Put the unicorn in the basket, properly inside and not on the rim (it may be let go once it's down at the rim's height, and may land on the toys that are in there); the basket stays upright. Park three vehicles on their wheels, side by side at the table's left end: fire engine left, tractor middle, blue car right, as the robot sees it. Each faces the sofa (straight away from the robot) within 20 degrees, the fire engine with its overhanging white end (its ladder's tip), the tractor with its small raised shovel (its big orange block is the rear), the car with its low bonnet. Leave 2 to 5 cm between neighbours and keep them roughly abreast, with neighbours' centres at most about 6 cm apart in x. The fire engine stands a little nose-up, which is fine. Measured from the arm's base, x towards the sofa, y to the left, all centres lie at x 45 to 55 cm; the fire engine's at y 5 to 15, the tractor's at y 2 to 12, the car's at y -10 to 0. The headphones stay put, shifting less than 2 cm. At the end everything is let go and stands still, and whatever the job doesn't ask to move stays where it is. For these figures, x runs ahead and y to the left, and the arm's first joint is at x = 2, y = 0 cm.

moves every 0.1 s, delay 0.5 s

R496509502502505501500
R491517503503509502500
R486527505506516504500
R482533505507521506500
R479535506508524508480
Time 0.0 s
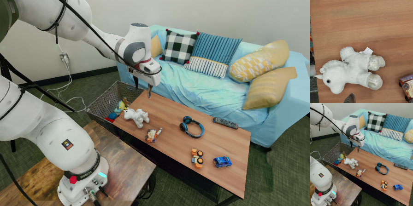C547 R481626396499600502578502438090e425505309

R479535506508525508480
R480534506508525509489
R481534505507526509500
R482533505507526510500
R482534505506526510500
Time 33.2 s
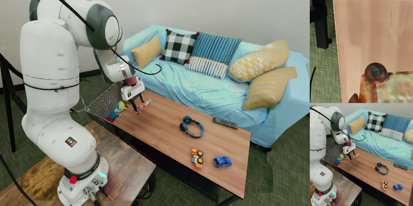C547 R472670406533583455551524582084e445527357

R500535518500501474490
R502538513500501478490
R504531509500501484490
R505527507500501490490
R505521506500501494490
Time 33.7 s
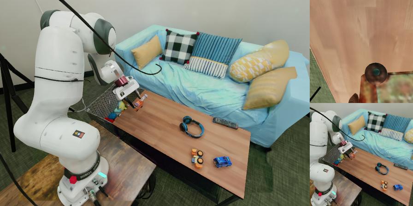C547 R468675416560566454557506582084e437539372

R504517505499501497490
R503514504
R502513503
R501510502
R501510501
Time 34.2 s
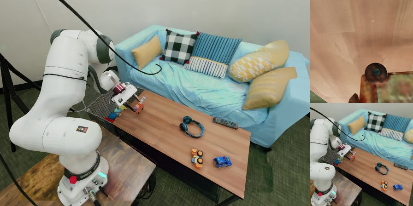C547 R468687419570555455557495582084e431553381

R501510500
R501510500
R501510500
R501508501
R501506501
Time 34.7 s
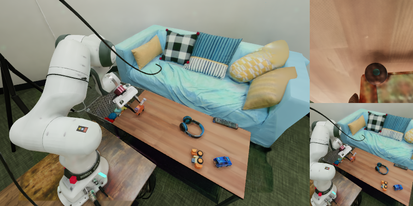C547 R468691420570555454558495582084e431558383

R501504501
R501502501
R501502500499500498514
R501502500499500498507
R500501499499500499506
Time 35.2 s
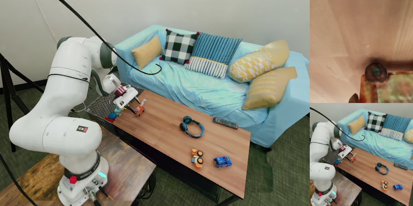C547 R468693420570554454558495582084e431560384

hold
hold
hold
hold
hold
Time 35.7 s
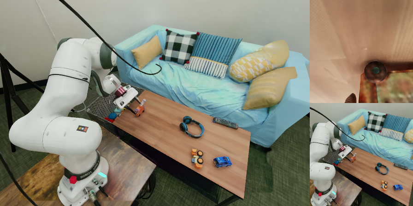C547 R469694420571553454557494582089e430561384

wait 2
R496497502
R493493504
R490490506
R486488507
R482484508
R479480508
R478468508
R478458508500500503500
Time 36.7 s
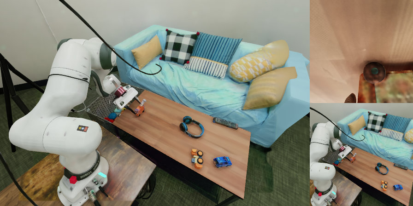C547 R468693421572552454557494582089e429561384

R487454500499499505500
R496453491499498506500
R509461475498497506500
R519469463498497507500
R525479456499497508500
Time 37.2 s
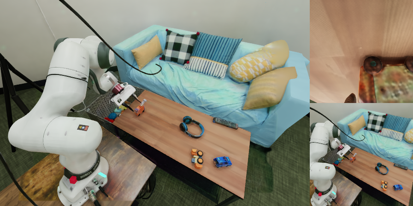C547 R463687425573552455556492582089e427558383

R530486455500495508500
R532490456501494508500
R532491456501493507500
R530492457501493507500
R529492458501493507500
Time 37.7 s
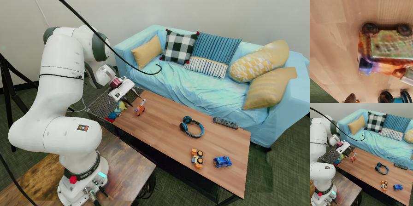C547 R466674422572553456556494583089e429547378

R528492459501493507500
R528492459501493507500
R528493459502494508500
R528493459502494508500
R527493460502494508500
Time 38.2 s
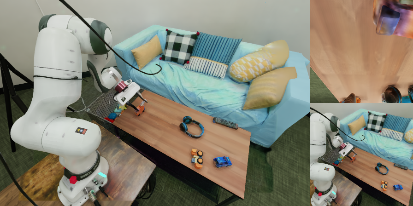C547 R479673408572556458553496585089e435537371

R526493460501494507500
R525494460501493507500
R525495460501493507500
R524495460502494508500
R524495460502494508500
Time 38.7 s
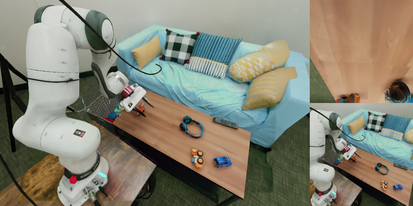C547 R492672396571559462549497587089e440530364

R523495461502494508500
R523495461502494507500
R522496462503495507500
R521497462503495507500
R520498462503495507500
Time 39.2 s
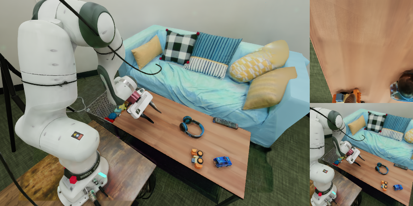C547 R505671383571561466544499590089e445525357

R520498462503495507500
R519499463503496507500
R519499463504496507500
R519499464504496507500
R518500464504496506500
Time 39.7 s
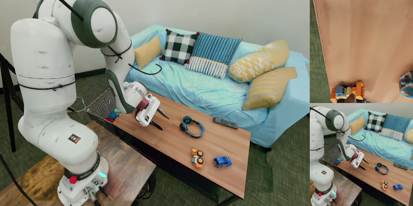C547 R518671370571564470538501592089e450522350

R518501464504496506500
R518502465504496506500
R518504466504496507500
R520505467503496507500
R522509469503496507500
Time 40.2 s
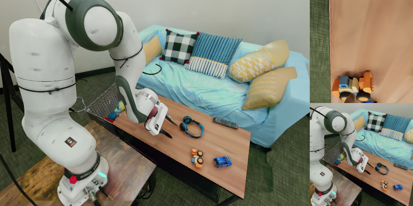C547 R530671357570567474534502594089e455521344

R521512471503496507500
R513513479503497506500
R509517483503498506500
R506519487503498506500
R505519489503498506500
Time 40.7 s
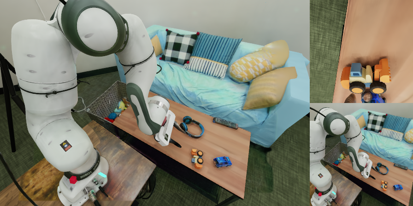C547 R541671343569569478529501596089e461521339

R504518489502499506500
R500515492502499506500
R497515496502499505500
R495515498503499505500
R494516499503500505500
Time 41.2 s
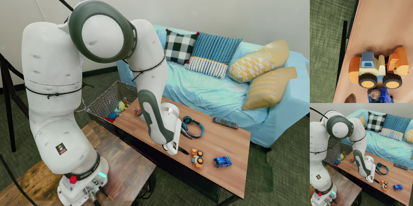C547 R548674336569570482525501597089e467524338

R494516499503500505500
R494516499502500505500
R494516500502500505500
R493513500502500505500
R493510501502500505500
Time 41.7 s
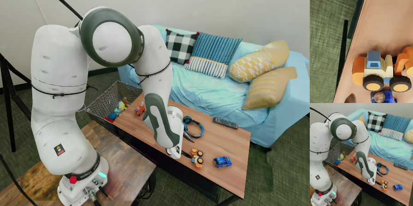C547 R551677333568571482524501597089e470527339

R492508501503500504500
R491506501503500504500
R491506501503500504500
R491505500502500504500
R491505500502500504500
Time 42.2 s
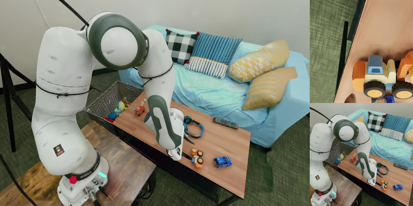C547 R552680332568571482524502597089e472529340

R494503500501500503500
R496501500
R498499501
R499498501
R500498501
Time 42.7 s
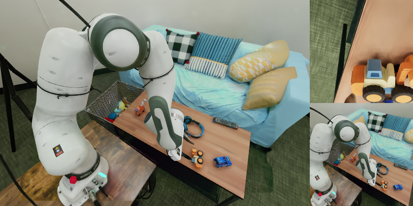C547 R550682333566573483524501597089e473530339

R500498501
R500498501
R500498501
R500498501
R500498501
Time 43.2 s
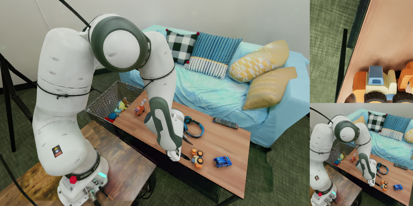C547 R549682333565574483524500597089e473530339

R500498500
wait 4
R498506501
R496512502500499500500
R497519503500498501500
R498526502
R502527499
R508526497
R511520497
R510515498
R508511498
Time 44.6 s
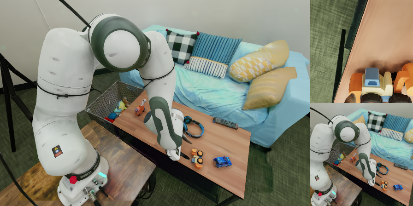C547 R548684334564575485522501598089e474530339

R507509499
R506508499
R506508499
R506510498
R507511498
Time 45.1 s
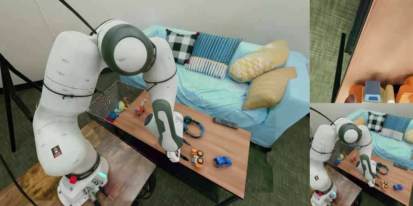C547 R549688334564576485522501598089e477534341

R508512498
R510512498
R511513498
R512514497
R512513497
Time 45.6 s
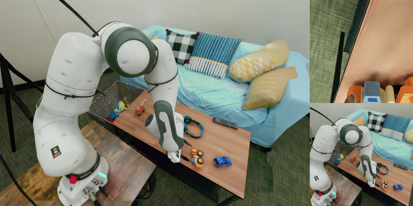C547 R550690334565575485523500597089e478535341

R511513498
R508509499
R504506500e506505496
R502503500e504502496
hold
